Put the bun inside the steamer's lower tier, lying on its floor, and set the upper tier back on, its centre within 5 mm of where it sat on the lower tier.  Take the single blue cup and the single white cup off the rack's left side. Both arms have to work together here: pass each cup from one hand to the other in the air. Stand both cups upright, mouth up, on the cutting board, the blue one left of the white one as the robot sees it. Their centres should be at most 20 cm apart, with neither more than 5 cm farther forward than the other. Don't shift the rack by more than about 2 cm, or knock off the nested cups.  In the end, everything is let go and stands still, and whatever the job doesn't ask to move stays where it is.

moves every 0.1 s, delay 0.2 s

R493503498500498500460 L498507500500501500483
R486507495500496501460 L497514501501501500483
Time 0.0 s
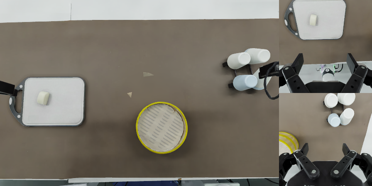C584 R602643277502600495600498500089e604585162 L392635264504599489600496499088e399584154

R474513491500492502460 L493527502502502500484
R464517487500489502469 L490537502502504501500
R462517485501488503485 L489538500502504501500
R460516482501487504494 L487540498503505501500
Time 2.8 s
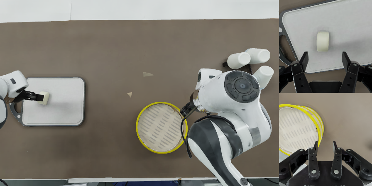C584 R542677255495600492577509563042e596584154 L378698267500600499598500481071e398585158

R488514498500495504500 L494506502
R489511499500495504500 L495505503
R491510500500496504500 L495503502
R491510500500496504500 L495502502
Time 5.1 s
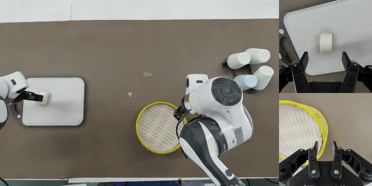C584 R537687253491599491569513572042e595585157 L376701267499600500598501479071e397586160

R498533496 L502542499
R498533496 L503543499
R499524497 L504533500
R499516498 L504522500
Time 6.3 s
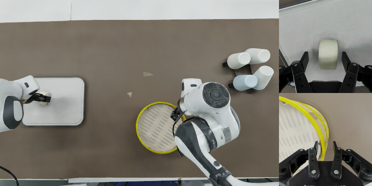C584 R536700252491599491569513572034e594586161 L375717267498600500598502479063e397589168

R502500500500500500488 L504499499500499498460
R502500500500500499488 L503499498500500499470
R502500500500500499488 L501499498500500499473
L501499498500500500473
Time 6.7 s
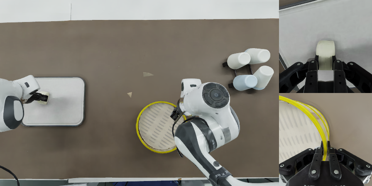C584 R536700252490599491568513572012e594586161 L376717267499600500598501480026e397589168

L501498498500500500473
L500498498
L500498499
L500498499
L500498499
R502495500 L502490498500502500490
R502490500 L503482498500505500490
R502478500 L510464496500511500490
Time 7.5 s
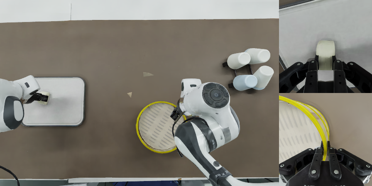C584 R536700252490599491568513572012e594586161 L377717267500600500598500480026e397589168

R503466501 L516449494499516500490
R509461504 L523446492499518500490
R515460507 L527448492499518501490
R519462508 L529455492499518502490
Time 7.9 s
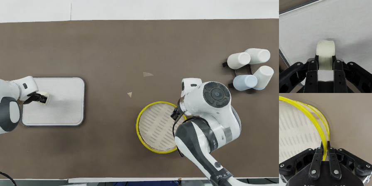C584 R536698252491599490568514572012e594586160 L380709266501600501595499470026e398587162

R515472506 L519472495499513503490
R523479510 L521482494499513503490
R530483513 L525487493499514503490
R538485517 L532488490499515503490
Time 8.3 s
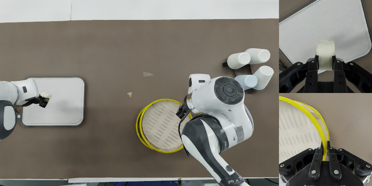C584 R540690254491599491569513571012e595585158 L390695264503600501589498455026e399584153

R531486514 L524490492499512503490
R533486515 L527491490499511503490
R534487516 L529493489499512503490
R539488519 L535494488499514503490
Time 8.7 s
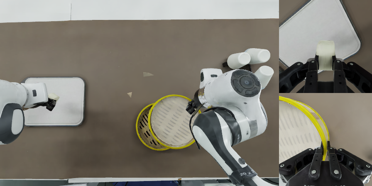C584 R550689258491599491570513571012e597585158 L400692262503600501582498443026e401583150

R532489516 L527495490500511503490
R534490518 L528495490500511503490
R535492519 L530495489500512503490
R539493522 L535495489500514503490
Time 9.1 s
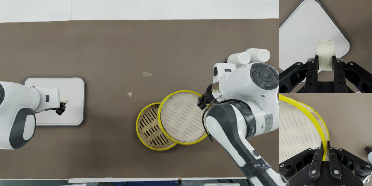C584 R560688263490599491570513571012e599585159 L411691259503600500575498434026e402583147

R531494519 L528496491500511503490
R531495521 L529496491500511503490
R531495522 L531495490499512503490
R534495524 L536495489499513503490
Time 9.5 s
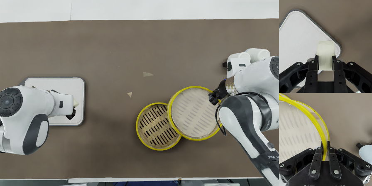C584 R571687267490599492570513571012e600585160 L423690257502600501567499426026e403582145

R528495520 L528495492500511503490
R522495517 L530495493500511502490
R517495514 L531494493500512502490
R515495513 L537494492500513502490
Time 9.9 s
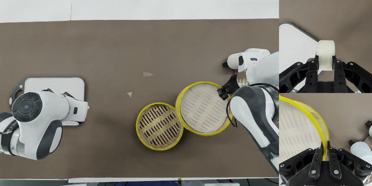C584 R580687272490599492570513571012e601586163 L434690253502600500558499418026e405582144

R512495511 L530494494500510502490
R509495509 L532493494500511502490
R505495507 L534493495500512502490
R503494506 L540492495500513502490
